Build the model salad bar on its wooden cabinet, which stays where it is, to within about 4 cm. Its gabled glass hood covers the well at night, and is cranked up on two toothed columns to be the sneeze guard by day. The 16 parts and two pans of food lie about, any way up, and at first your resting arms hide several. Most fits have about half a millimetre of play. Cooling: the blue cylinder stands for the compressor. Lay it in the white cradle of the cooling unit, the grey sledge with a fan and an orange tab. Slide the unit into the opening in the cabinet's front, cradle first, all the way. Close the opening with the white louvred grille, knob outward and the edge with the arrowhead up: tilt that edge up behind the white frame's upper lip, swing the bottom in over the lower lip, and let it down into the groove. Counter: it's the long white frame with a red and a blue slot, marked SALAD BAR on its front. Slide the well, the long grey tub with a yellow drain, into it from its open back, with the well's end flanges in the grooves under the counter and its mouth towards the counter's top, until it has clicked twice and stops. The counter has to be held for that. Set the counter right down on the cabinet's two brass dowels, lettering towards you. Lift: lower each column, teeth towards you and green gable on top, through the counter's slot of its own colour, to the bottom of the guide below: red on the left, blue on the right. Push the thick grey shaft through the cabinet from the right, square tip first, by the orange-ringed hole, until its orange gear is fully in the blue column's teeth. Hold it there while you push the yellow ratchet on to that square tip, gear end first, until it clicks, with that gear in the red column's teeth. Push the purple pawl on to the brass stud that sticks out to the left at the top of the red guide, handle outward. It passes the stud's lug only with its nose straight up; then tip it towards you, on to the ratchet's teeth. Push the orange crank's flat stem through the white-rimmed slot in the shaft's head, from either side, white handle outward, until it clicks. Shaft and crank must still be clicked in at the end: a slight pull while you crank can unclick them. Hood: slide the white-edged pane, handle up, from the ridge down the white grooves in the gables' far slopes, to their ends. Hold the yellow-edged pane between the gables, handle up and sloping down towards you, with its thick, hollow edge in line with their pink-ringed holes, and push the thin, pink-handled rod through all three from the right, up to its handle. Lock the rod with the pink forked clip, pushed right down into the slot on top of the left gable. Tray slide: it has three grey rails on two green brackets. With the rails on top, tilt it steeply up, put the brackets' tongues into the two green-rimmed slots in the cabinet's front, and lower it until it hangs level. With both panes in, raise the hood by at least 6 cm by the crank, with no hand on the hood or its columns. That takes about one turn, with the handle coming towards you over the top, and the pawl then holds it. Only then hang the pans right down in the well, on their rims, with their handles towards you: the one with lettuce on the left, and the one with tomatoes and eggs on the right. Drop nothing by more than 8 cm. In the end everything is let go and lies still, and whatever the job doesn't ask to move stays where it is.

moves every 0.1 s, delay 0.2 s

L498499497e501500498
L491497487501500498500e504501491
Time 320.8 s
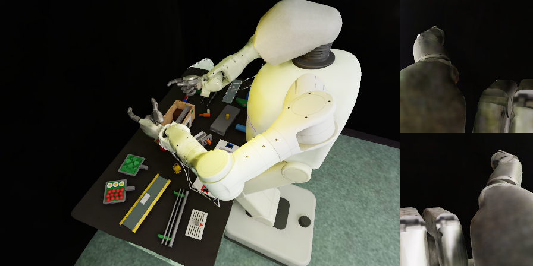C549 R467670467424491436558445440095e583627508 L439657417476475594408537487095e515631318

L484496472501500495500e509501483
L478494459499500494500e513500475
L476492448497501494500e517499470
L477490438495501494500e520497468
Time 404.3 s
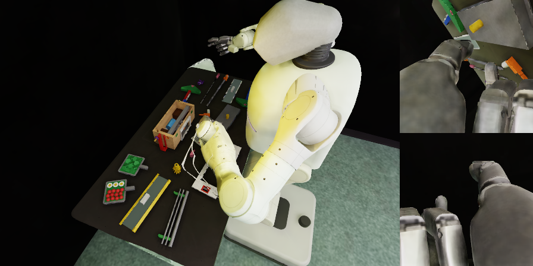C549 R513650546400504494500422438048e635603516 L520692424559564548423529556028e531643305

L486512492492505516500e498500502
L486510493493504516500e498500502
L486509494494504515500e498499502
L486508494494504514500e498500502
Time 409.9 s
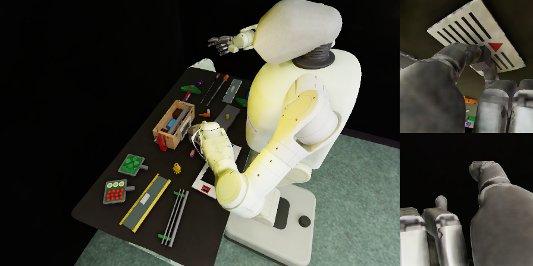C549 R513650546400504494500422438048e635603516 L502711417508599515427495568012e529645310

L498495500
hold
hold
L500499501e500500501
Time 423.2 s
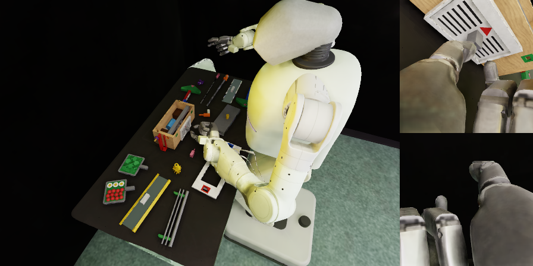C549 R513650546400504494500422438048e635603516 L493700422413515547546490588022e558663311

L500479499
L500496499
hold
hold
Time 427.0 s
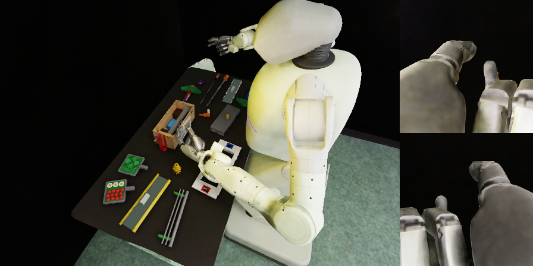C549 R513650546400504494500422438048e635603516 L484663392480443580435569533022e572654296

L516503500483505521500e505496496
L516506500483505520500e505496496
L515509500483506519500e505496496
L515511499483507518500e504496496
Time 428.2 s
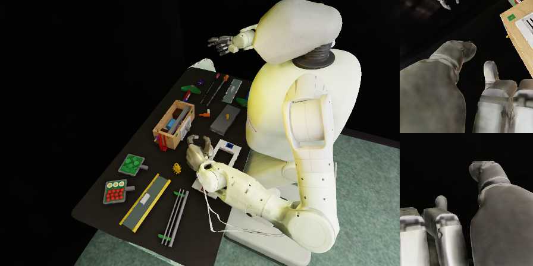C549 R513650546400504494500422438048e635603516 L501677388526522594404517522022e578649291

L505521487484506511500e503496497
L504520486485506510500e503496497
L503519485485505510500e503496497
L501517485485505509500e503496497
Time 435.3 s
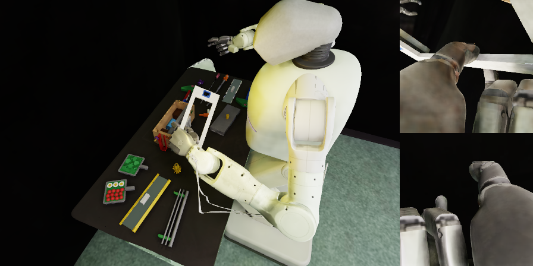C549 R513650546400504494500422438048e635603516 L481664394495543590405471508016e572658300

hold
R499500499501499500500e499500500
R495499495504497500500e496499501
R489499489508494500500e492498503
R484499482512491499500e488497504
R480500475515488499500e484498504
R476502467517485500500e481500505
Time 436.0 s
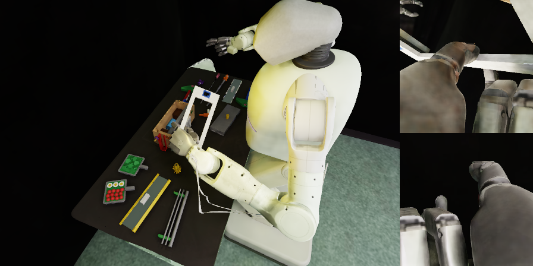C549 R510649543401505488504428431048e632603516 L481665394495543590405471508016e572658300

R474505457518482501500e478503505
R473509447518480502500e476506504
R474512437518478503500e474510503
R477515428517476504500e473514502
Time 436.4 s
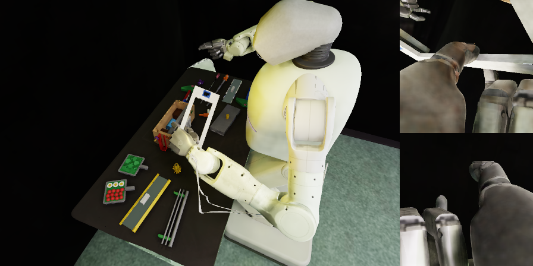C549 R500650527406510467523448418048e624603518 L481665394495543590405471508016e572658300

R483517421515474506500e473519500
R489518416512474509500e475524498
R497518413510474510500e477529496
R505517413509475511500e480532493
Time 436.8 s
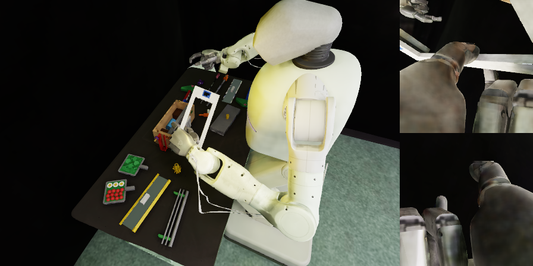C549 R492656495423514438557473423048e613610519 L481665394495543590405471508016e572658300

R511515416506476512500e484534491
R517512420504478513500e487536488
R521510426502481513500e492537486
R524507435501483513500e496536484
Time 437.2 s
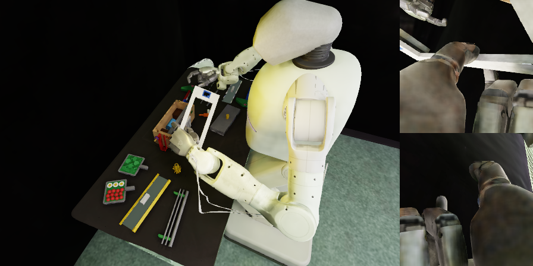C549 R495662459448512416585494447048e605624515 L481665394495543590405471508016e572658300

R525505443501486513500e500533483
R524504451500488512500e502531483
R522502460499491510500e504527484
R519502468499493508500e506522485
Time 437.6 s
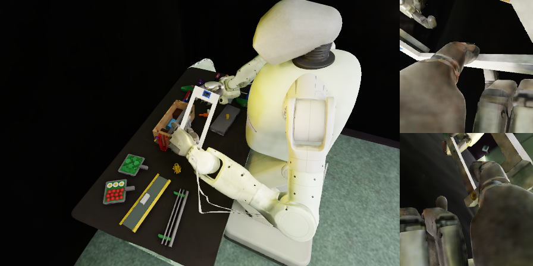C549 R505665432468506406594514469048e603638509 L481665394495543590405471508016e572658300

R515501476499495507500e505517488
R511501484500497505500e504512491
R506500491500498503500e503507495
R503500496e501503498
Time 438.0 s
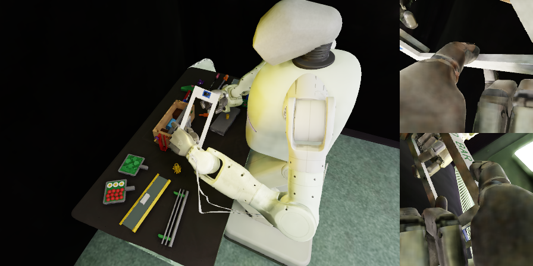C549 R512666420476502403594525478048e605647504 L481665394495543590405471508016e572658300

hold
hold
hold
hold
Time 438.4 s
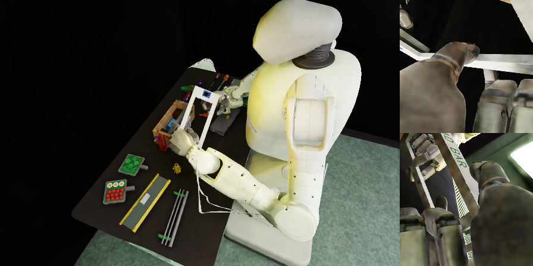C549 R514666418478501403594526479048e606648502 L481665394495543590405471508016e572658300

R498500495500500501483
R497500491500500501483
R496499490500500500494
R497500491
R497500492
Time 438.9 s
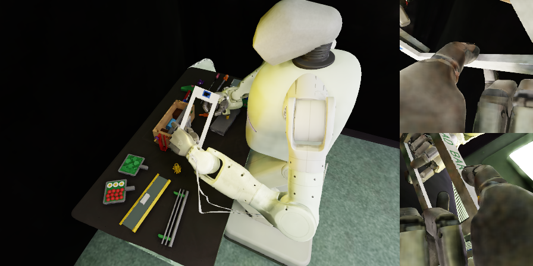C549 R513666416478501402594527479030e605649501 L481665394495543590405471508016e572658300

R497500493
R497500494499501501500
R498500495e501506494
R499500495
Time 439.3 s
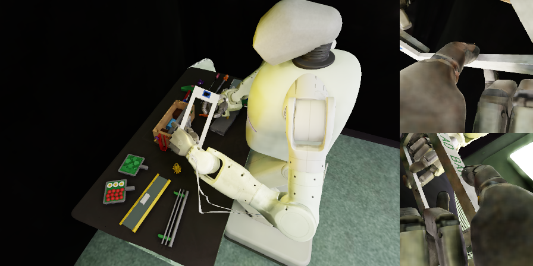C549 R512666413478501403594527479030e603651500 L481665394495543590405471508016e572658300

R499500495
R499500495
R498500496
R498500497
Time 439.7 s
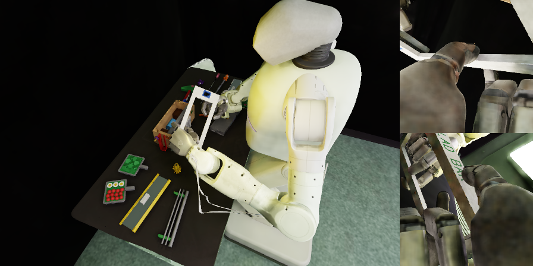C549 R511666411477500403594528478030e603652498 L481665394495543590405471508016e572658300

R499500497
R499500497
R499500497
R499500497
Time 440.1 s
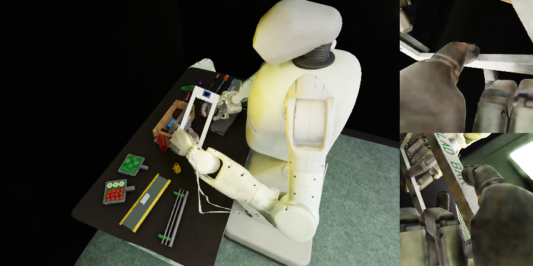C549 R511666409477500403594527478030e602653497 L481665394495543590405471508016e572658300

R498500496
R498500496
R499500497
hold
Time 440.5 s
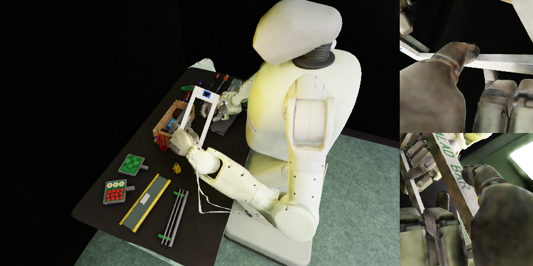C549 R511666408477500403594527478030e601653497 L481665394495543590405471508015e572658300

R499498499500500500487
R499497499500500500487
R500497499500500500482e503503498
R500499499500500500489e503503498
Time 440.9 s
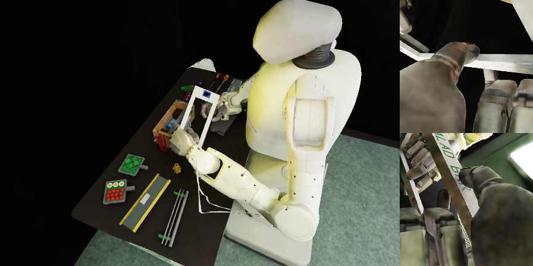C549 R510665407477500403594527478021e601654496 L481665394495543590405471508015e572658300

R499500500500500500495
R499500500500500500495
R499500501500500500495
hold
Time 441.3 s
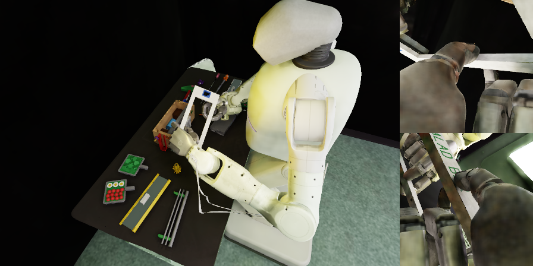C549 R511665406478500402594528479013e601654496 L481665394494543590405471508015e572658300

hold
hold
hold
L500499500500500500523
L500499500500500500523
L500500500500500500517
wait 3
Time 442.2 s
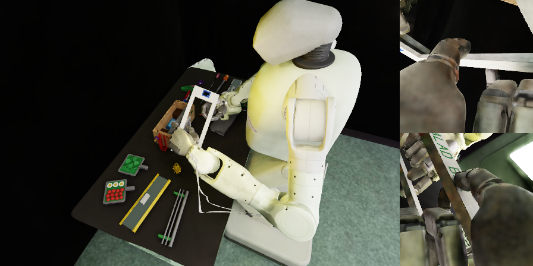C549 R510665407478500403594528479013e601654496 L481664394495544590405471508034e572658300

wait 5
L500496489e504495494
L501486469e510485483
L503484467e511483481
L502492485e506491491
L501499498
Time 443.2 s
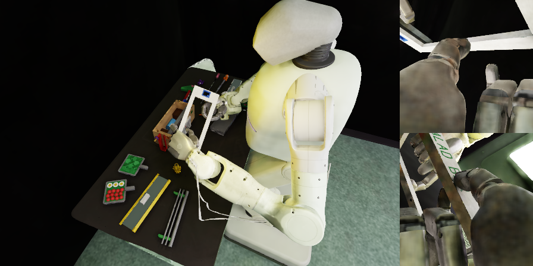C549 R510665407478500403594528479013e601654496 L481661386494543590405471508034e574655297

hold
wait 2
L482502483505492497500e502503503
L445509441516474491500e507511512
L427520404523461487500e511516518
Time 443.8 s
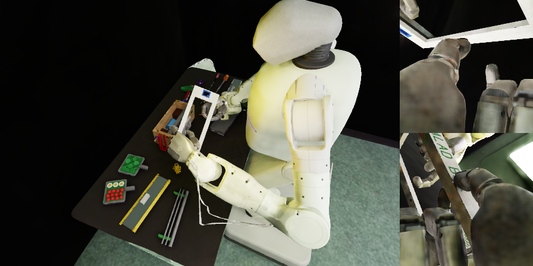C549 R510665407478500403594528479013e601654496 L480660382493542590404472505034e576654295

L448522415519467489500e509513516
L481511462508486496500e504506507
L497502493502497500500
hold
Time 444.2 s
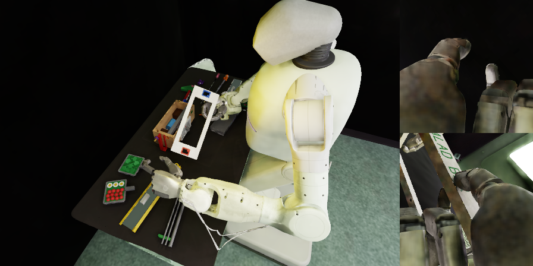C549 R510665407478500403594528479013e601654496 L458667351458523588409490459035e579658300

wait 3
R499499500e500500500
R497497501499501499490e499499501
R494494503497502497490e498498502
R491491506495503496490e497497503
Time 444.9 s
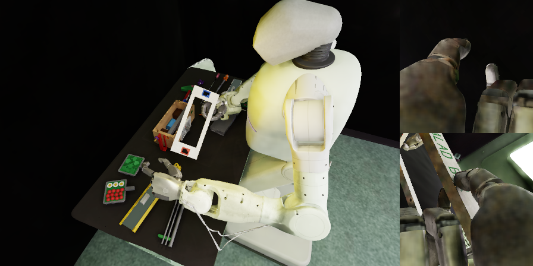C549 R510665407477500403594527478013e601654496 L458667351457522588410491458035e579659301

R489489507494503495490e495496503
R487488508493504494490e494495504
R485487510491504493490e493494504
R483486511490505492490e492494504
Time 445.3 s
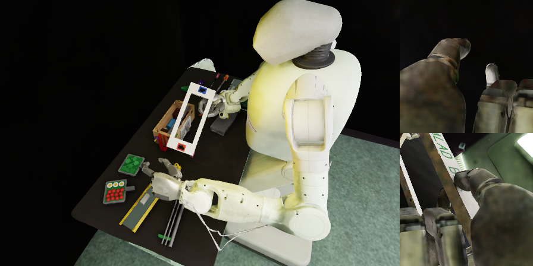C549 R506661409473494404594519472013e599653497 L458667351457521588410491458035e579659301

R482486512490505490490e492493505
R481487513489505489490e492492505
R481487514489505488490e491491506
R481488513488505487490e490490506
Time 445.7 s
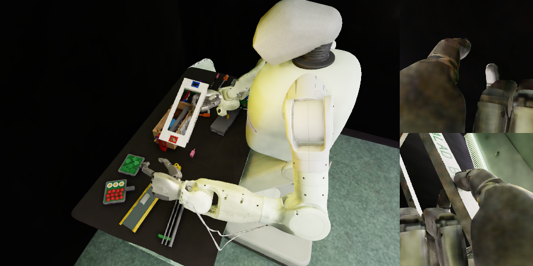C549 R498655414464484408593500464013e596650499 L458667351457521588410491458035e579659301

R481491513487505486490e490489506
R483493512487504485490e490488506
R484494511487504483490e491488506
R485497510487503482490e491487506
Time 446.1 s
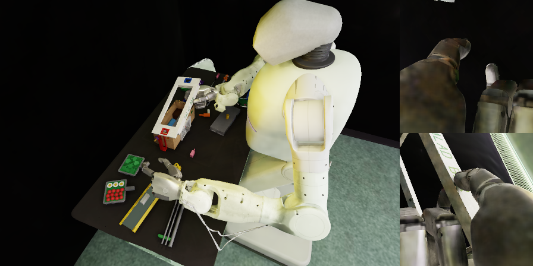C549 R490650420453476415587474459013e592646501 L458667351457521588410491458035e579659301

R488499508488503482490e491486506
R490501506488503481490e491486506
R493503504487502481490e491486506
R496504502488501480490e492485506
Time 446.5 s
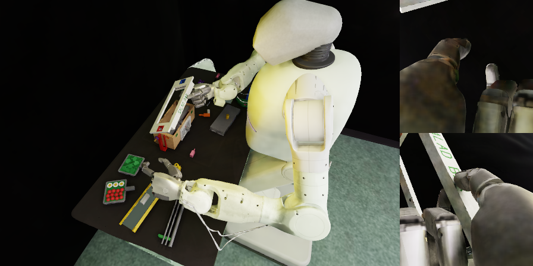C549 R484649424442475423574443463013e588640504 L458667351457521588410491458035e579659301

R498506500489501480490e493485505
R501506498489500480490e493486505
R505507496489500480490e494485505
R508507495489500480490e494485505
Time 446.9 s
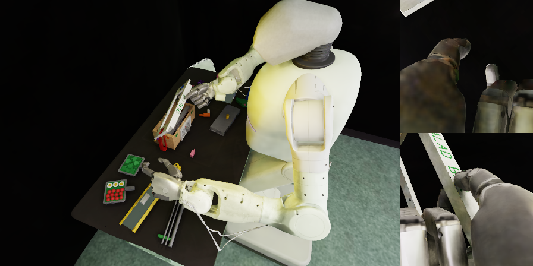C549 R483652424433481428551418475013e585634506 L458667351457521588410491458035e579659301

R510506493490499480490e495486504
R512505492491499481490e496486504
R514504492491499481490e496487504
R515504492491498482490e497487503
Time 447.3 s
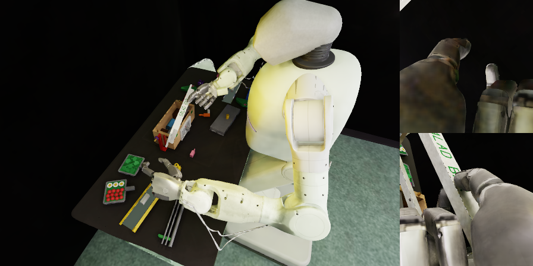C549 R487655421429491430523403489013e582628508 L458667351457521588410491458035e579659301

R515503491492498484490e497488503
R516501491493499485490e497489502
R516501492494499486490e498490502
R515500492494498487490e498491502
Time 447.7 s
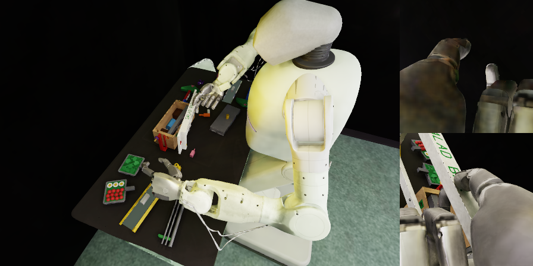C549 R493657418430501429496400502013e581622509 L458667351457521588410491458035e579659301

R513499493495498489490e499492502
R511499495496499491490e499493501
R509499496497499493490e499495501
R507499497498499495490e500497501
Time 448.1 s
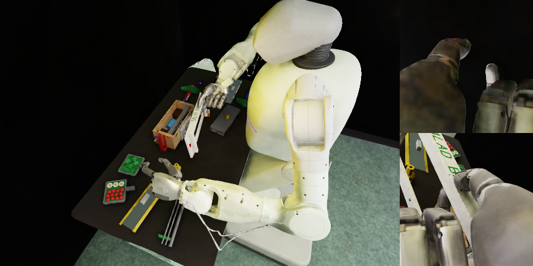C549 R499657414432508427478403510013e580619510 L458667351457521588410491458035e579659301

R504499498499500497490e500498500
Re500499500
hold
hold
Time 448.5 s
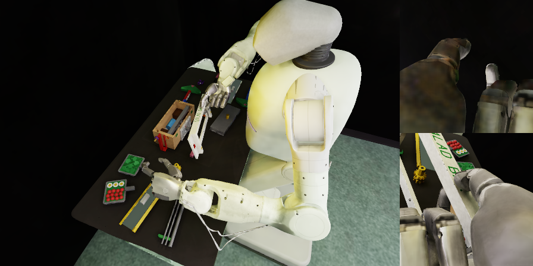C549 R502656413433511426471405512013e580617510 L458667351457521588410491458035e579659301

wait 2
R500503499499500499490e499501499
R501511497497500494490e497502498
R504520494495501488490e493504495
R506528490493502483490e490506493
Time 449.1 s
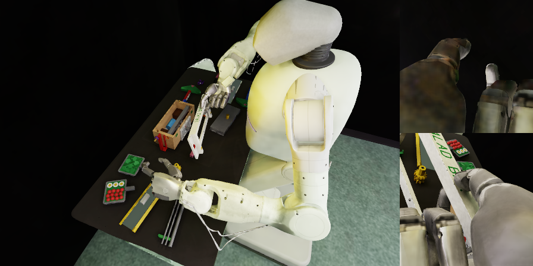C549 R502658413434511426469406513013e579618510 L458667351457521588410491458035e579659301

R508534487491503479490e487508490
R510538485490503476490e485509488
R511540484489504473490e484509486
R512540482489506472490e483510485
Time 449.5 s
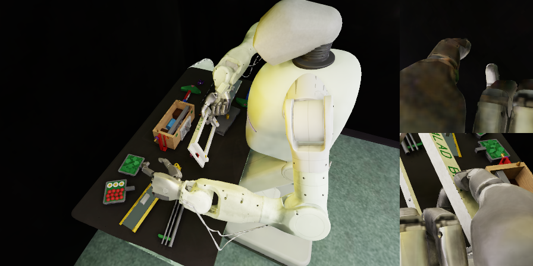C549 R505671409435522427445420525013e575620506 L458667351457521588410491458035e579659301

R511539482489508473490e483511483
R509536483489509473490e484511482
R507533484489509474490e484511482
R505530485490510476490e485510482
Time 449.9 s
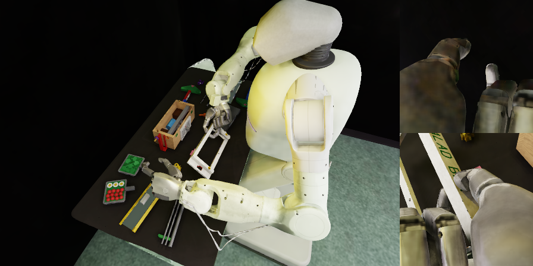C549 R509688402440536429422454543013e568625500 L458667351457521588410491458035e579659301

R502527487492511479490e487509482
R500523488493510482490e489508483
R498519490494509485490e491507485
R497515493496508489490e493506488
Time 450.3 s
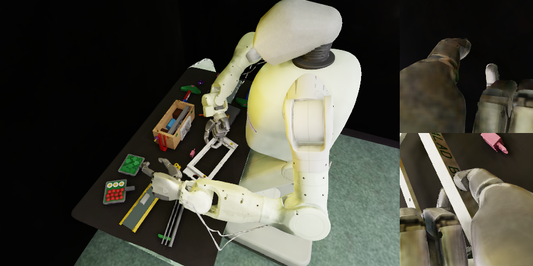C549 R510701397443547432420489559013e562629492 L458667351457521588410491458035e579659301

R497511495497506492490e495504491
R498507497498504495490e497503494
R499502499e499501498
hold
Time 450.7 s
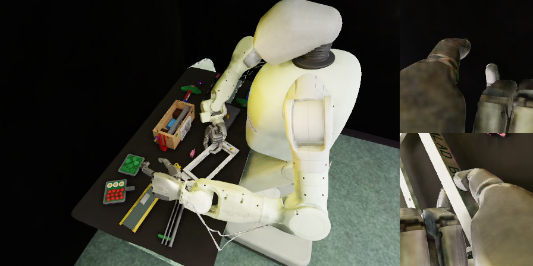C549 R509707394444552436426505568013e560631488 L458667351457521588410491458035e579659301

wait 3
R500501500
R500503500
R500504500
R500503499
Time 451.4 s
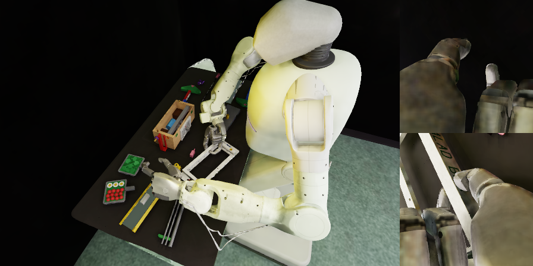C549 R509708394444552436427506568013e559631487 L458667351457521588410491458035e579659301

R500502499
R500503500
R500503500
R500503499
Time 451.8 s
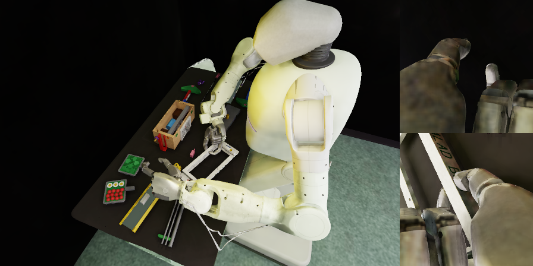C549 R509709394444552436427506568013e559632487 L458667351457521588410491458035e579659301

R500503499
R501503500
R501503500
R500503499
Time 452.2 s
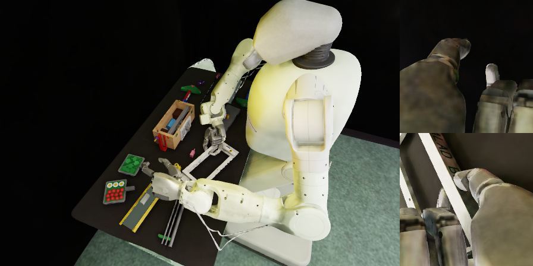C549 R509710394444552436427506568013e559633486 L458667351457521588410491458035e579659301

hold
hold
hold
hold
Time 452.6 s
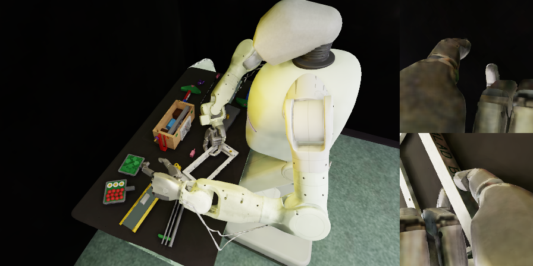C549 R509711394444552436427506568013e559633485 L458667351457521588410491458035e579659301

hold
R500500500500500501519
R500500500500500501519
R500500501500500500513
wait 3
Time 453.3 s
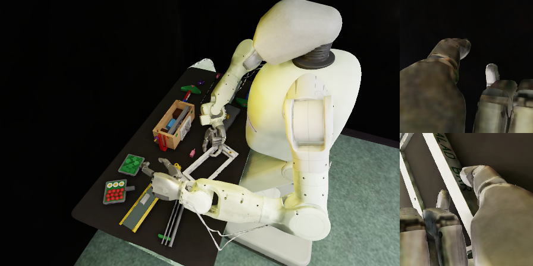C549 R509711394443552436427505568026e560633486 L458667351457521588410491458035e579659301

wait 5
R508491509
R516482519
R513476520
R509472515
R504465508
